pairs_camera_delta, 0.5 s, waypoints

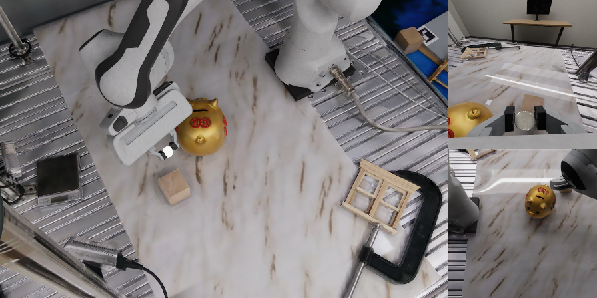R -128 2 923, 46 76 46, -69 63 -34, 24. Camera 985, 4 -44 -90

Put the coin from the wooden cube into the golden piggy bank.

position x=+36 y=-49 z=-7 rotation rx=+9.6 ry=-1.8 rz=+15.3 grip=-3
